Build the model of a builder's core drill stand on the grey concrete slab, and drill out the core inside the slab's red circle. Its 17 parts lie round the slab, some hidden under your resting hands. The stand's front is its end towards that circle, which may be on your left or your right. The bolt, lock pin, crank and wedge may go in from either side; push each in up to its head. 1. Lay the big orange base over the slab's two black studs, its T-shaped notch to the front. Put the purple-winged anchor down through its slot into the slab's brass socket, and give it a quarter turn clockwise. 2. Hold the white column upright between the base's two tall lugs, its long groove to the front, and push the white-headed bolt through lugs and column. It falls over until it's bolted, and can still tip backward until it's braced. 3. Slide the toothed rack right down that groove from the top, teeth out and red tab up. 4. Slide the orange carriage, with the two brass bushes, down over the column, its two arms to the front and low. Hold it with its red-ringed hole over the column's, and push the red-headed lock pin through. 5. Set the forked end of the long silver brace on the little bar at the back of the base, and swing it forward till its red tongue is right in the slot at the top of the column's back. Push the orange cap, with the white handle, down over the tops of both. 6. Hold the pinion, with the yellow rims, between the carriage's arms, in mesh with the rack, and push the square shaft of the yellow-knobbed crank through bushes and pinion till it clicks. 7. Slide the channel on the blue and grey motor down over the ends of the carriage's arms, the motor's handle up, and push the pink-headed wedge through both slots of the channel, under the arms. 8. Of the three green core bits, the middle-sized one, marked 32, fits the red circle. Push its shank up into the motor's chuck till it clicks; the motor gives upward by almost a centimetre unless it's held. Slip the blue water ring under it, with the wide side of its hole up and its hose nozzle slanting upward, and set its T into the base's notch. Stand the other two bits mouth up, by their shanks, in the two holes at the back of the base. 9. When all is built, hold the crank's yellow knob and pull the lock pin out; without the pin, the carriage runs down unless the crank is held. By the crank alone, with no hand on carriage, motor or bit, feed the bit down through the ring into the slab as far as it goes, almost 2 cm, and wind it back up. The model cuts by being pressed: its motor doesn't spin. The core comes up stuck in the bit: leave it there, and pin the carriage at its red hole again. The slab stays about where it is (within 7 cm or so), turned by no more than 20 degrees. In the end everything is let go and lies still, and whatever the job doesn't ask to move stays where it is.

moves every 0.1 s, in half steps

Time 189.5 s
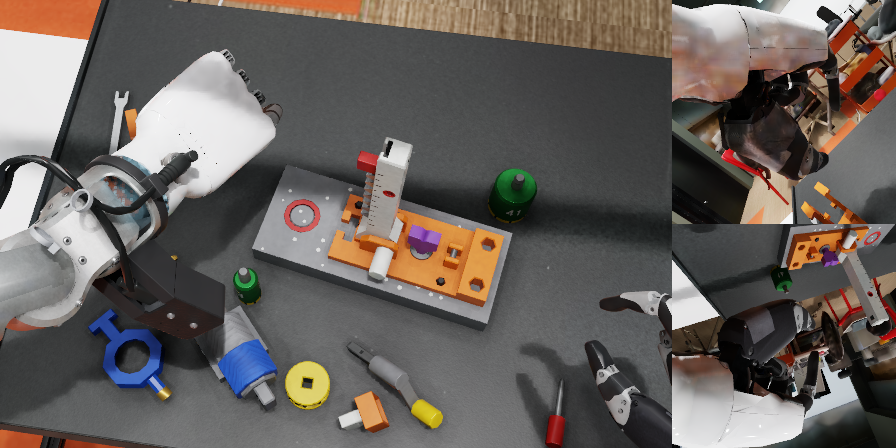C566 R547636292438541567516424562028e566612211 L477654339486585551418519446049e432599276

L447532511528522532500
L445530513528520532500
L443530513528520534500
L443534513528520534500
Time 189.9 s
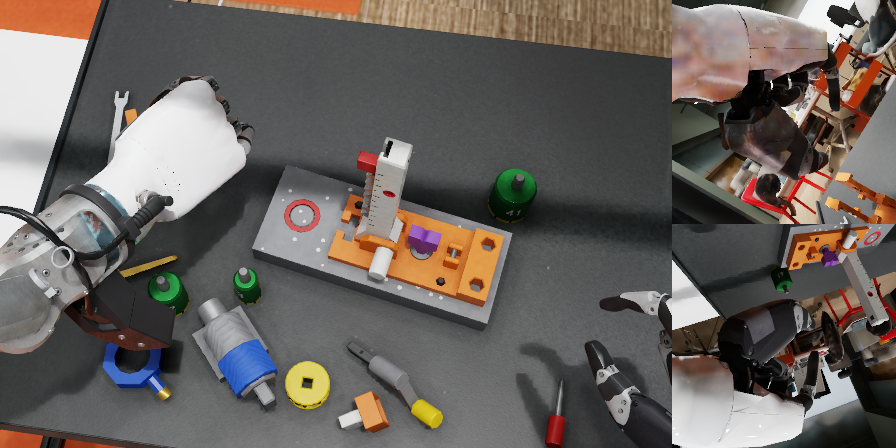C566 R547636292438541567516424562028e566612211 L469658341481572566409512460049e430601275

L444534515528520532500
L459526511518514523500
L467526511513510518500
L474528512509508515500
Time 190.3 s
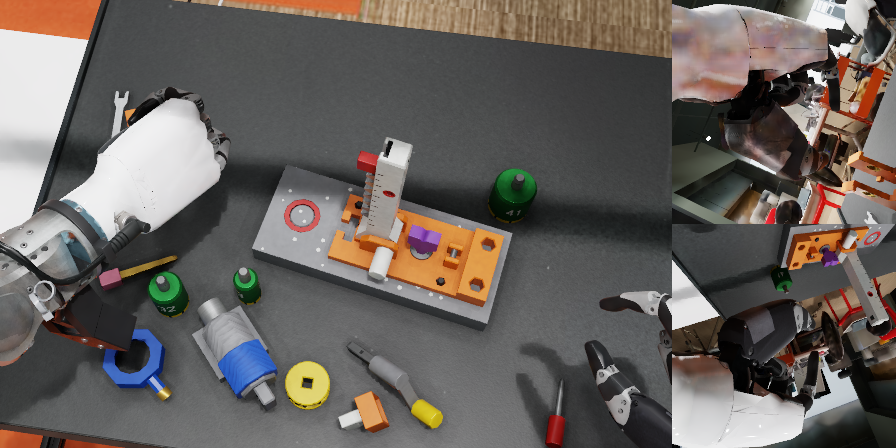C566 R547636292438541567516424562028e566612211 L464662344479562576405505470049e431605275

L472530513508508513500
L471526511508506513500
L476522504504502510500
L482522503501500508500
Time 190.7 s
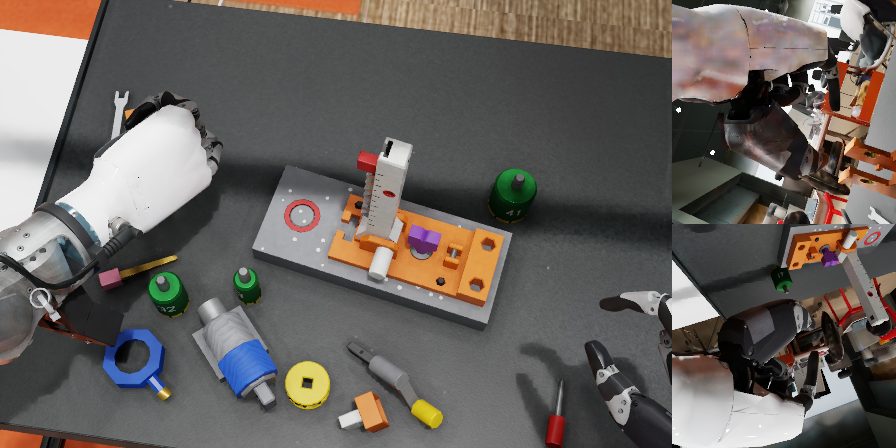C566 R547636292438541567516424562028e566612211 L462665346479558579404502473049e432608275

L485520505
L485524505
L483526505
L483524505
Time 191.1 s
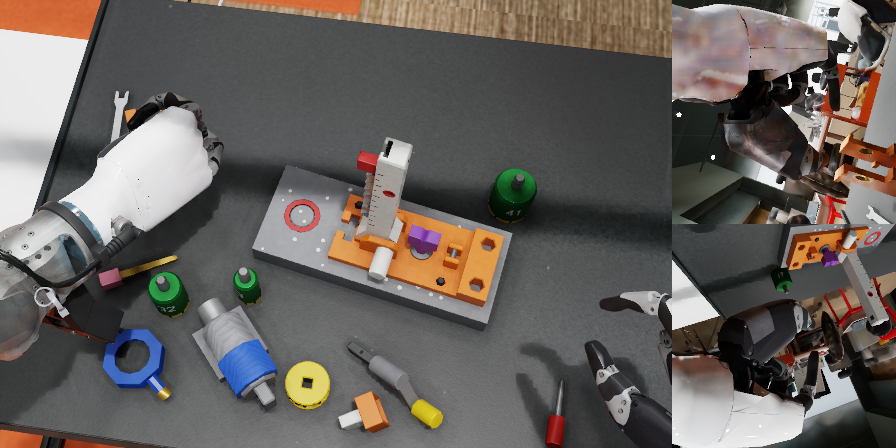C566 R547636292438541567516424562028e566612211 L462667347479557580403501475049e434610275

L482518503
L484514499
L485512496
L487512494
